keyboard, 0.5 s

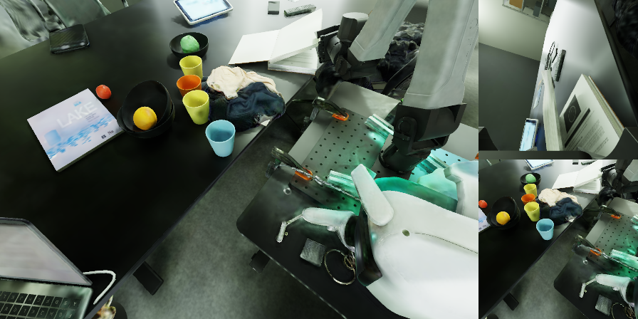R 257 355 704, 11 16 98, 32 93 -19, 46. Camera 464, -3 85 53, 100 4 0

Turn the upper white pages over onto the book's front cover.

> d1 f16 w4 x1
